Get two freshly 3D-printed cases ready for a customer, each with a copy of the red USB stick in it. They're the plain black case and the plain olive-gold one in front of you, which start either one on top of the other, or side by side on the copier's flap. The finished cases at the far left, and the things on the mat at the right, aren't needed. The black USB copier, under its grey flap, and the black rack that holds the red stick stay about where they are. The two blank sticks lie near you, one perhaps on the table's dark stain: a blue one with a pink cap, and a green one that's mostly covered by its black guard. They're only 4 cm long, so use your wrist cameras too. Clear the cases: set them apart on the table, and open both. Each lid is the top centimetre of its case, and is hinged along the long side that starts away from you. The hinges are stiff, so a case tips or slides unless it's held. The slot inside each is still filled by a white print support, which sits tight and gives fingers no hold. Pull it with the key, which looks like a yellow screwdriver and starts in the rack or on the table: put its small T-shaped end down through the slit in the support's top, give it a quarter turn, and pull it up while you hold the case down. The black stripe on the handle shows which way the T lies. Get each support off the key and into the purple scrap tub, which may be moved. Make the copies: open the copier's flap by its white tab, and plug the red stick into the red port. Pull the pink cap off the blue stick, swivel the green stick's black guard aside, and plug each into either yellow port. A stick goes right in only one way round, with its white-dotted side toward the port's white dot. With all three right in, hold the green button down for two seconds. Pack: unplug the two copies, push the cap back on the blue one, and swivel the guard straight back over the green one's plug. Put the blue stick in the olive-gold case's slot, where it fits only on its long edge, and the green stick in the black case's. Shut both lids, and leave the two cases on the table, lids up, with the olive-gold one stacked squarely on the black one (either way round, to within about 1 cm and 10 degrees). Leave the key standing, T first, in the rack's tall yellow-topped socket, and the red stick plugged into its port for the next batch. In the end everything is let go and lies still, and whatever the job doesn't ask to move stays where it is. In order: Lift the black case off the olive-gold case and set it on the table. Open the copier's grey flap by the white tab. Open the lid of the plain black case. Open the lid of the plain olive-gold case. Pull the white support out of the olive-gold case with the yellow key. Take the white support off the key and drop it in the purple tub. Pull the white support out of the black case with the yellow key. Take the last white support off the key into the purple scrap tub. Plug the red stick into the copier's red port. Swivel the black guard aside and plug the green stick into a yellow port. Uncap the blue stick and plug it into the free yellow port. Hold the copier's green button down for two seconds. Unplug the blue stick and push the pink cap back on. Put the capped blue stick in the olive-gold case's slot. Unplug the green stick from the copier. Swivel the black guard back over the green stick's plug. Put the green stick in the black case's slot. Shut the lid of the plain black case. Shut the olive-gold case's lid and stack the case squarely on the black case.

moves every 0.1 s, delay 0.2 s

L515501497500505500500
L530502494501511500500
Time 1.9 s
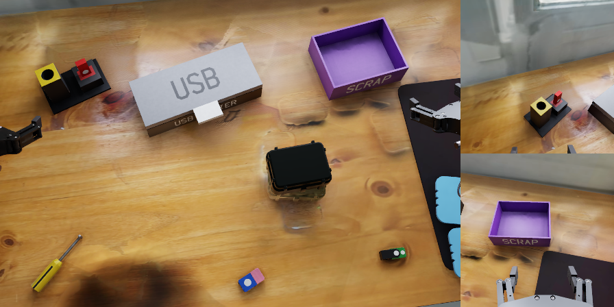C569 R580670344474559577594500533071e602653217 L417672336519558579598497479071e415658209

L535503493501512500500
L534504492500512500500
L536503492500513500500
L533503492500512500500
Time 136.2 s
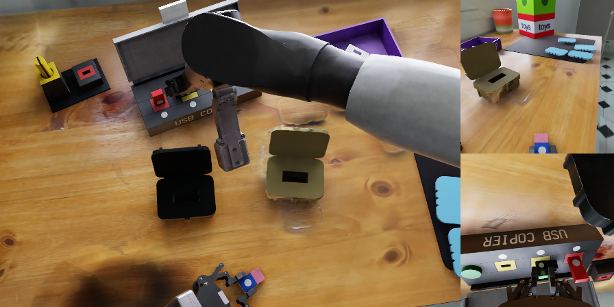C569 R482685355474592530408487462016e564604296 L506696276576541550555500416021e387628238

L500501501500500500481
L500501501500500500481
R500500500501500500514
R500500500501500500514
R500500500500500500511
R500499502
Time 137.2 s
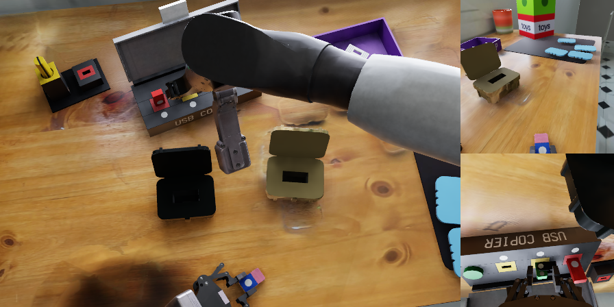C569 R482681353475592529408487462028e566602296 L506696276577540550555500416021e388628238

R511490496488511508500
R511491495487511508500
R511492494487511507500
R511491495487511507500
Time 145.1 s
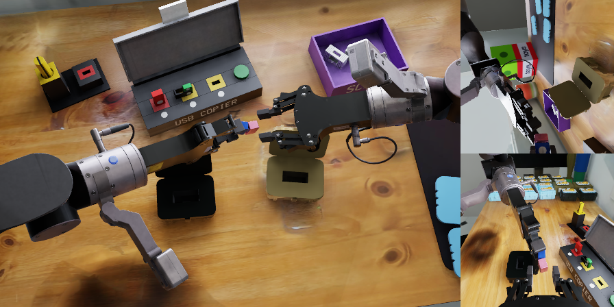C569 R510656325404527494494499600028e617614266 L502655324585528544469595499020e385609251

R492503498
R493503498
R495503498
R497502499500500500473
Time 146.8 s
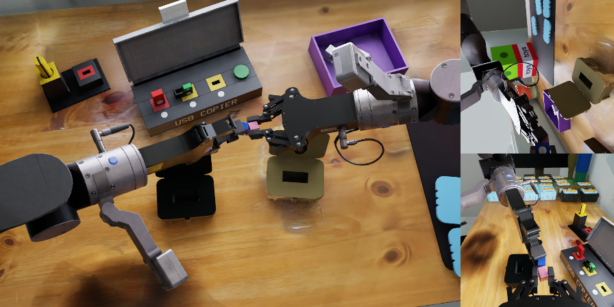C569 R507656324404526494493498600014e616615267 L502655323585528544469595499020e385609251

R514506501
R514504502
R513503503
R511503502
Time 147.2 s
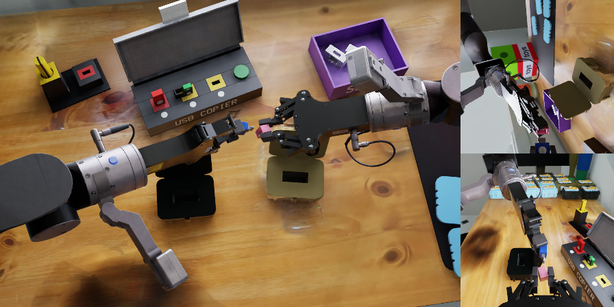C569 R512659324404527493493499600014e617615266 L502655324585528544469595499020e385609251

R509503502
R508502502
R508502502
R509502502
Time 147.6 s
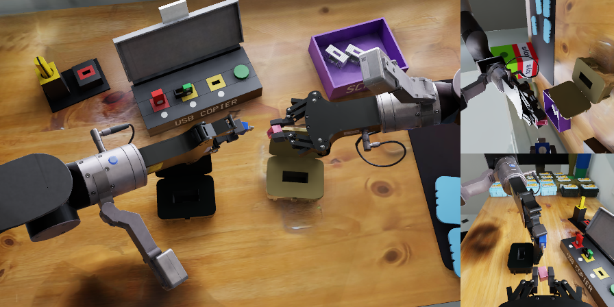C569 R516660325404527493493499600014e618615265 L502655324585528544469595499020e385609251

R507502502
R504501502
R502500501
hold
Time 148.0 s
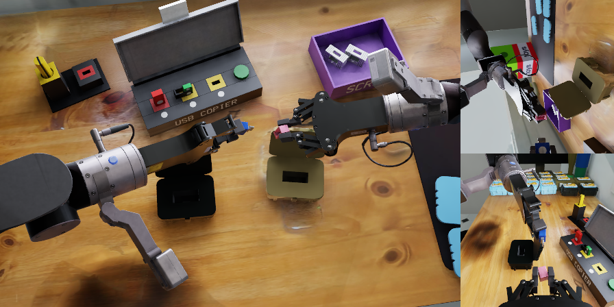C569 R518660325404527494493499600014e618614265 L502655324585528544469595499020e385609251

hold
R513499510 L499505507498498506490
R525499518 L497510513496497513490
R523499520 L500505511498498511490
R522498520 L500505511499498511490
R525498522 L499509513497497513490
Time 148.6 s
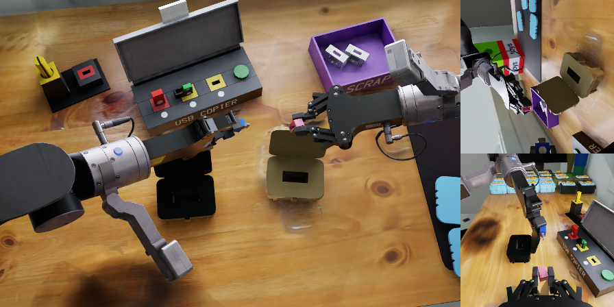C569 R525661329404527494493499600014e617615266 L501658328579541546457590494020e387608254

R522498521 L500505511497498510490
R510498511 L500506513497498512490
R501498504 L498511516496496517490
R499498501 L499510518497496518490
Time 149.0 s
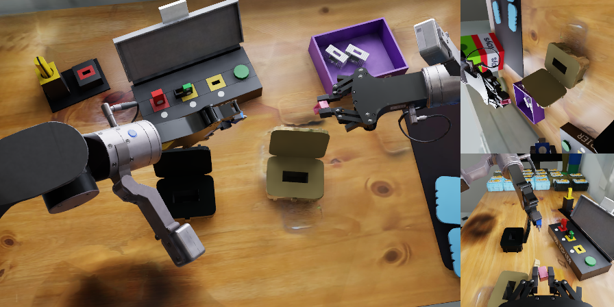C569 R533661335404527494493499600014e616615267 L500663332568557546441580487020e391606261

R500498501 L500510518497497517490
R500498501 L499512518496496517490
R500498502 L498512517495496518490
R500498502 L499512517495497518490e532497527
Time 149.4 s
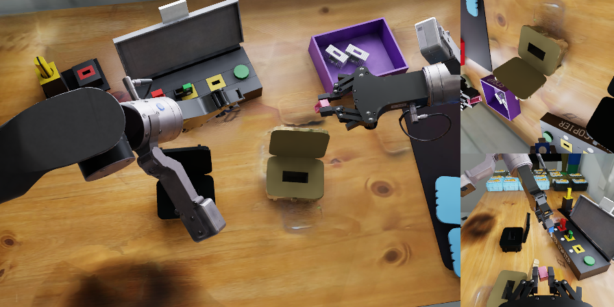C569 R533661335404527494493499600013e616615268 L498668340547575547423561479020e399603271

R500498502e501493502 L499512519496497518490e535498526
R500498501e501492502 L500512518496496518490
L499512518496496518490
R501499502 L500507510498498510490
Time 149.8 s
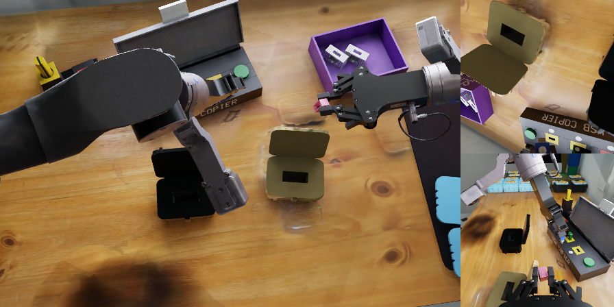C569 R533661335404527493493499600013e616614268 L497674348521588543412536470021e412602281

R500499502 L499507509498499509490
L496509510497498512490
L500508510497498512490
L500505505498499507490e521487507
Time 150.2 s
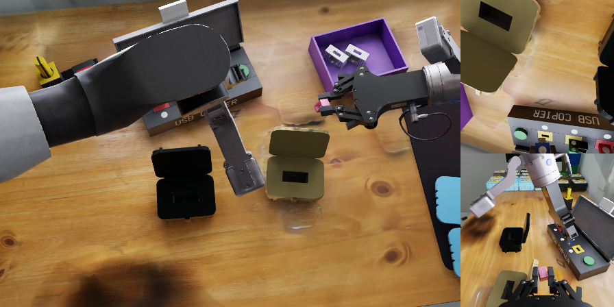C569 R533661336404527494493499600013e616613269 L496677353505591540408520466021e424599287

L500504504499499505490e518485506
L496503508500499507490
Re501493501 L498504506499499507490
Re501493502 L499505505498499506490
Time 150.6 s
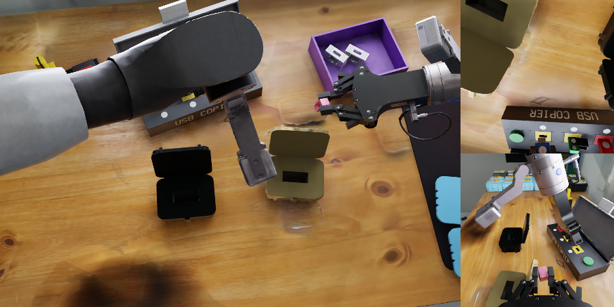C569 R533661336404527494493499600013e616613269 L496678355495592538407510464021e433596290

L499505505498499506490
L498506504498498506490e522492503
L499506501498499504490e516490502
L499499503
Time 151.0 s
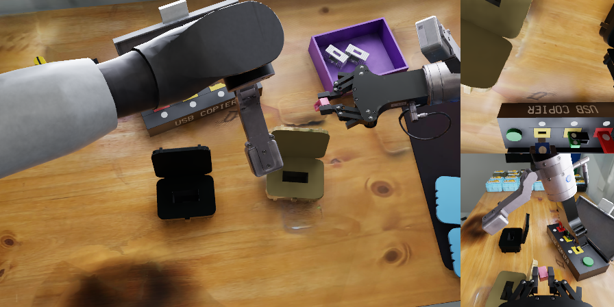C569 R533660336404527494493499600013e615612269 L495681357487593535408501461021e439595291

hold
hold
hold
hold
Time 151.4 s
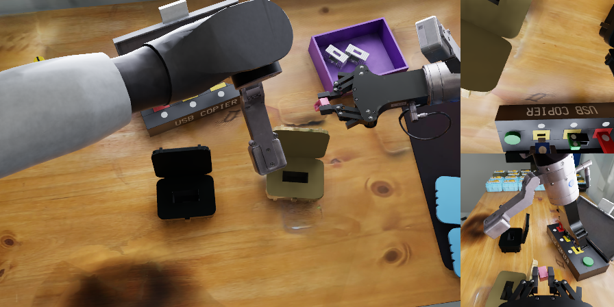C569 R533660336404527494493499600013e615612269 L495681358485592535408500461021e443594292

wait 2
L500502500
L499503501
L499505501
L500506500
L500506500e503496500
L499505502e504494500
L497501504
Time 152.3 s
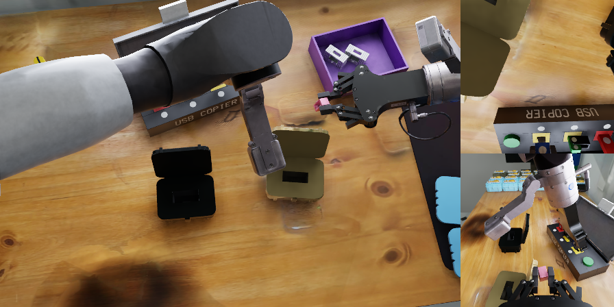C569 R533660336404527494493499600013e615612269 L495683357485593535408500462021e443594292

L498501504
L499503503
L499505503
L499507502
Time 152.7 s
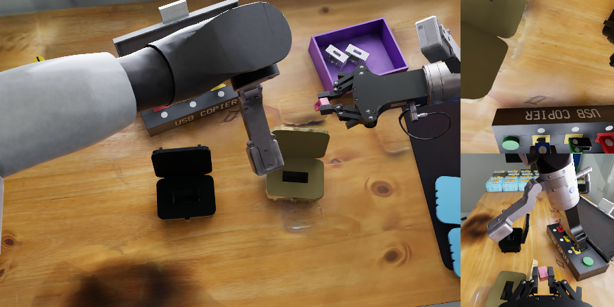C569 R533660336404527494493499600013e615612269 L494683359485592535408500461021e444593292

L499509501
L500509499
L500508500
L500508499
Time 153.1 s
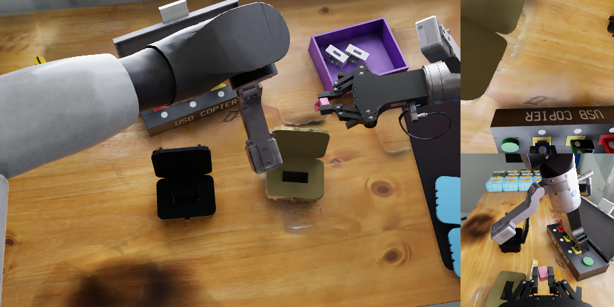C569 R533660336404527494493499600013e615612269 L494685360485592536408500461021e445594292

L500507498
L501503499
L500503499
L500503498
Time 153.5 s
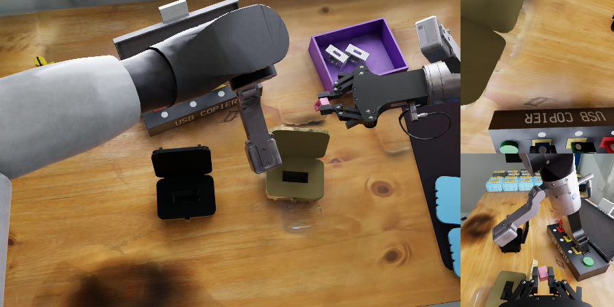C569 R533660336404527494493499600013e615612269 L494686360485592536408500461021e445595292

L500503498
L500503498
L500503498
L500502499500500500514
L500501499500500500512
L500501499500500500510
L499500501
